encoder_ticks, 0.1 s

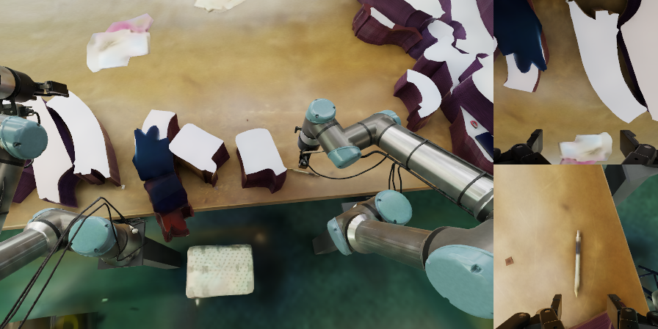R joints 111 -111 136 -116 -90 -51, 233 -237 138, 0 -1 -100, -95 31 0, 54. L joints 72 -127 113 -104 -81 -16, 375 529 430, 49 0 -87, -1 100 0, 87. Camera -180 3 1058, 41 -3 -91, -9 -100 -1
3313,787,3600,734,1020,1472,54,2867,606,3329,864,1122,1861,87

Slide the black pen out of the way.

3306,782,3610,730,1021,1464,48,2867,606,3329,864,1122,1861,88
